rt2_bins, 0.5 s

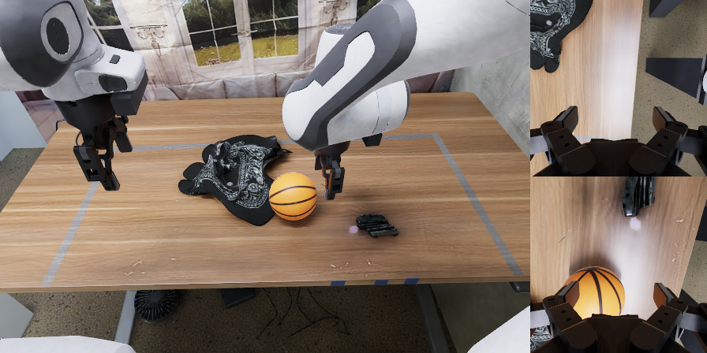R 428 -128 146, -1 1 -100, -100 -6 1, 85. L 350 246 296, 0 -1 -100, -100 0 0, 85. Camera -65 15 678, 70 -2 -72, -6 -100 -3

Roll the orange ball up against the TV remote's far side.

0 138 175 129 97 126 130 1 128 128 128 128 128 128 1
